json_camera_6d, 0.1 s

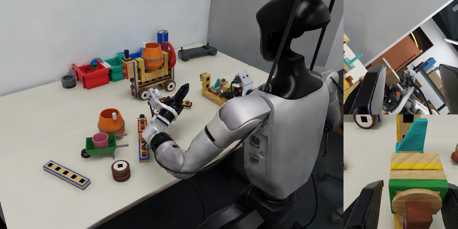R 215 -86 1111, -61 -19 77, 78 -36 52, 44. L 40 -82 938, 49 -75 43, 29 -33 -90, 44. Camera 625, 0 -82 -57
{"right": {"position": [0.215, -0.086, 1.111], "rotation": [-0.177, -0.912, -0.370, 0.776, -0.361, 0.518], "gripper": 0.044}, "left": {"position": [0.040, -0.082, 0.938], "rotation": [-0.820, -0.570, -0.056, 0.288, -0.325, -0.901], "gripper": 0.044}}

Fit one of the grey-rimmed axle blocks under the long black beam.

{"right": {"position": [0.216, -0.090, 1.108], "rotation": [-0.164, -0.910, -0.381, 0.780, -0.356, 0.514], "gripper": 0.045}, "left": {"position": [0.040, -0.082, 0.938], "rotation": [-0.820, -0.570, -0.056, 0.288, -0.325, -0.901], "gripper": 0.045}}
